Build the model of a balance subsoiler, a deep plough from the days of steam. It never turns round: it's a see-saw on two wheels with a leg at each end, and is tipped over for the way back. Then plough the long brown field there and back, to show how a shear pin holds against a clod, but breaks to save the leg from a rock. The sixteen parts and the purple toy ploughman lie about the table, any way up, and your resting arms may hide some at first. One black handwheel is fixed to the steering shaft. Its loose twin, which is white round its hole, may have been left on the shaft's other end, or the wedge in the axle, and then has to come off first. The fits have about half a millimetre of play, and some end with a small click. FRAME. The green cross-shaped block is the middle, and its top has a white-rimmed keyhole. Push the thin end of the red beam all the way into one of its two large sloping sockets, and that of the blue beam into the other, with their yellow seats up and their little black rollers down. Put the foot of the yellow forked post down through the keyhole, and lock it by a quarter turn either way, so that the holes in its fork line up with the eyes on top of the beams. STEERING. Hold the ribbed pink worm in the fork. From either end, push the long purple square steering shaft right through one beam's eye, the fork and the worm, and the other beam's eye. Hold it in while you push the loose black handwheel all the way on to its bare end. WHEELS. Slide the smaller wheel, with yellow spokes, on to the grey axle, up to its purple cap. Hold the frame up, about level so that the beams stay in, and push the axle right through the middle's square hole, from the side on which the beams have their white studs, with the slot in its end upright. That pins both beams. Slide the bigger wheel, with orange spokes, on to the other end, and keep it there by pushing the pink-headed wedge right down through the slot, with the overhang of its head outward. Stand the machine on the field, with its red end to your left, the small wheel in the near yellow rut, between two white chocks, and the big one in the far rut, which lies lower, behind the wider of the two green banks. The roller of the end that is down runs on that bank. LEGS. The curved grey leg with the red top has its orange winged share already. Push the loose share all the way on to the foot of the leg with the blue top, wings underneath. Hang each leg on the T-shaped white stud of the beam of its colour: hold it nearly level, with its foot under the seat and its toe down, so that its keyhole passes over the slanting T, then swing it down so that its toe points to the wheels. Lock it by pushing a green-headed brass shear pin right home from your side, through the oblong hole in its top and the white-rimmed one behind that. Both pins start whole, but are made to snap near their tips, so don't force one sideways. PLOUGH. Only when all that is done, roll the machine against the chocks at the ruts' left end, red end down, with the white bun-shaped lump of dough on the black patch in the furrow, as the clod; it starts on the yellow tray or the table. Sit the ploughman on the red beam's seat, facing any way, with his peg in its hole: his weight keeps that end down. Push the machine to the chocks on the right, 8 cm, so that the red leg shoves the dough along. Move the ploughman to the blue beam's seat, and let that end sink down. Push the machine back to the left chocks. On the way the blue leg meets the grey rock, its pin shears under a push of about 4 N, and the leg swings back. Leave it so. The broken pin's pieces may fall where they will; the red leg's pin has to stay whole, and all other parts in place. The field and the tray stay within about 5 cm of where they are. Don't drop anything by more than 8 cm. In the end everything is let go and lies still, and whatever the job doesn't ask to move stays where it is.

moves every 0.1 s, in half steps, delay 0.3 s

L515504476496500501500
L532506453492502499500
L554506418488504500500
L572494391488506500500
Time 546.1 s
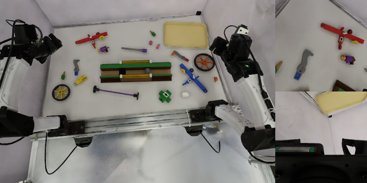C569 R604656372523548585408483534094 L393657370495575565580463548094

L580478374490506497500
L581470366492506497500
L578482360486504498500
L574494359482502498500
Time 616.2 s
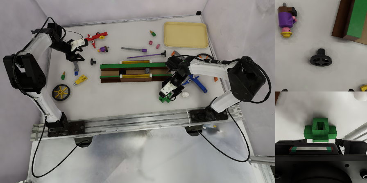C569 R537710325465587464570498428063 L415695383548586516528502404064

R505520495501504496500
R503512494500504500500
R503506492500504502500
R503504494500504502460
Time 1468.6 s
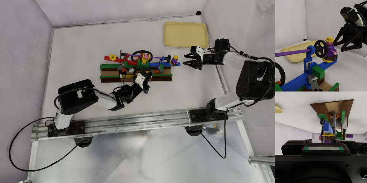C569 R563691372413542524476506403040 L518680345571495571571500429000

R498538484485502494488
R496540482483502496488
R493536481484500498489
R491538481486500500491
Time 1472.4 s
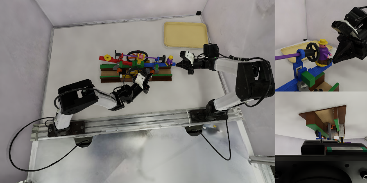C569 R553699368415549522474499403000 L518680345571495571571500429000

R487502508503504496500
R489502506
R489502506
R489502506
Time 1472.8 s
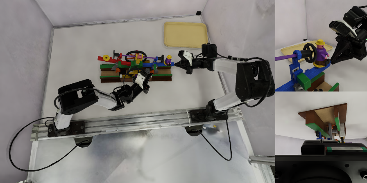C569 R552699369416550522474499404000 L518680345571495571571500429000

R487502506
R485504506
R491504505
R497504506
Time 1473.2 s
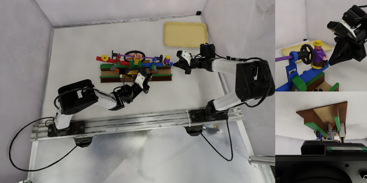C569 R550700369416550522474499404000 L518680345571495571571500429000

R503504510502506498500
R505504509502506498500
R505504509502504498500
R503504508
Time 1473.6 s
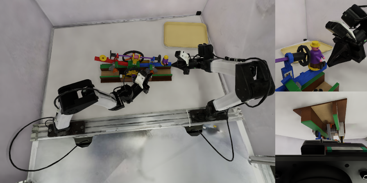C569 R547699368416549522475499403000 L518680345571495571571500429000

R503504508
R503502506
R503500504
hold
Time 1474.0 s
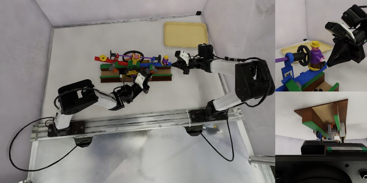C569 R548700369416550523473499404000 L518680345571495571571500429000

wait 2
R494498501
R488496502
R482496502
R476494501
R472494502
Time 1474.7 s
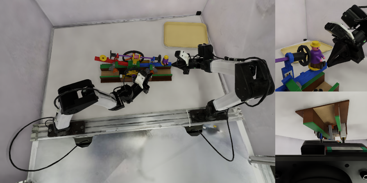C569 R548700369417550524472500404000 L518680345571495571571500429000

R472494502
R473490508504500501500
R474482514506500501500
R478482513506502501500
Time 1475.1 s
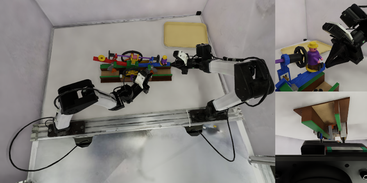C569 R545700369417551523473500404000 L518680345571495571571500429000

R480484513
R483488508
R486494504502500502500
R490500499500500502500
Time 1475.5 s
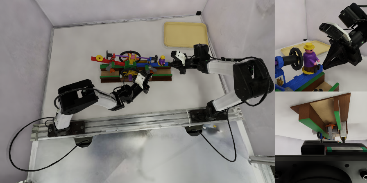C569 R543700369417551524473500404000 L518680345571495571571500429000

R492502497
R491500495
R493500495
R493500493
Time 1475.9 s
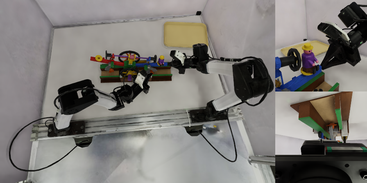C569 R542700370417550525472501404000 L518680345571495571571500429000

R493500493
R493500493
R495500495
R495500495
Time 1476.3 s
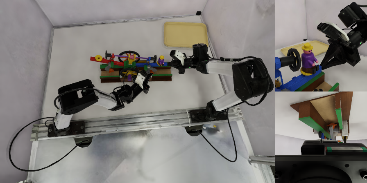C569 R542700370417550525471501404000 L518680345571495571571500429000

hold
hold
hold
hold
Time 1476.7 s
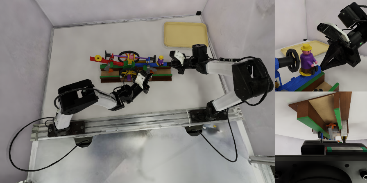C569 R541700370417550525472500404000 L518680345571495571571500429000

hold
R504490501502498502500
R510482503504496503500
R512482500504496503500
R514482502
R513476506506496503500
R514472514508498503500
R520472515508498503500
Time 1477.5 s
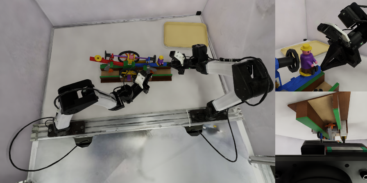C569 R541700369417550524473500404000 L518680345571495571571500429000

R524470515508498503500
R524476513506498501500
R519480510
R515486506504498499500
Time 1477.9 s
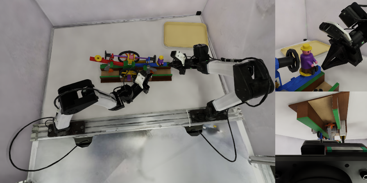C569 R543700369417550524473500404000 L518680345571495571571500429000

R515490504502498500500
R517492504
R515490504502500500500
R511488505
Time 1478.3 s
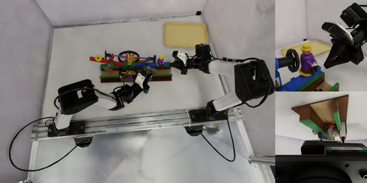C569 R545700369417551523473499404000 L518680345571495571571500429000

R509488505
R509486507
R509486507
R507486507
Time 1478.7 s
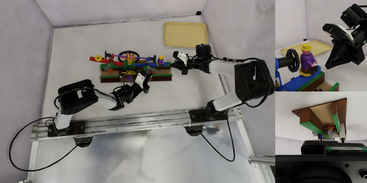C569 R546701368418552523472498404000 L518680345571495571571500429000

R507486507
R503486506
R501490506
R499492504
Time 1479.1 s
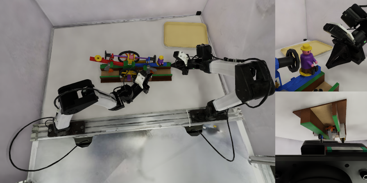C569 R547700368418552523472499404000 L518680345571495571571500429000

R499496504
hold
hold
hold
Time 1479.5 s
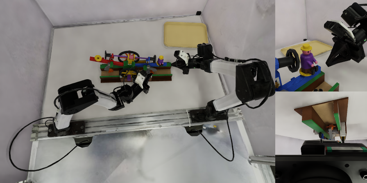C569 R547699369417551523473500404000 L518680345571495571571500429000

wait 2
R518486500497508494500 L474492487497498504500
R536472499496516488500 L448486473493498511500
R550450495496520484518 L409466456484490516509
R556438493495522480518 L390442448476484519509
R555440487487524480539 L387430453468476518526
R554448479479526481526 L390444464463472523520
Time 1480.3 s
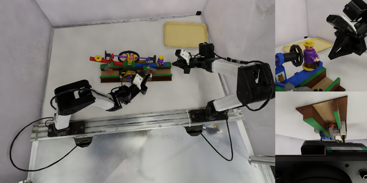C569 R549696369418551526470500405002 L513680343570499571571502430000

R553454473475526481540 L389488472456468532529
R550454469475524481525 L386532477452468545517
R545460472478522483520 L380546478450468549528
R539468473478520483505 L374536477452470549518
